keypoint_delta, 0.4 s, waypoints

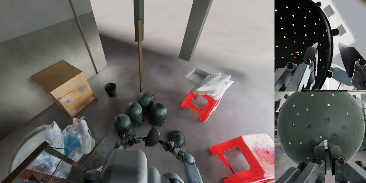R 180 1230 425, -80 10 60, 60 22 77, 7. L 61 1161 427, 94 -32 11, -21 -81 -55, 32. Camera 1530, -2 75 66, 100 3 0

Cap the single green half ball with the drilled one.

R508497498495502493506506507 L489503495496492516495506524
